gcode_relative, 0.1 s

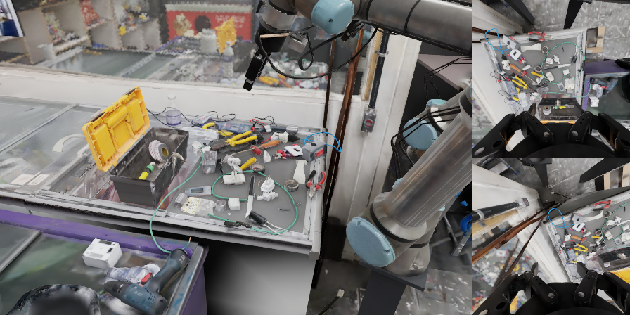R 379 -231 418, 50 0 -87, 2 100 1, 88. L 474 305 391, 38 -1 -92, -24 97 -11, 87. Camera 26 1079 708, 46 -71 -53, -84 -54 0

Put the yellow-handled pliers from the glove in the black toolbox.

T2 G91 G1 X21.0 Y-14.9 Z-17.6 A-1.1 B1.8 C3.4 S87.1
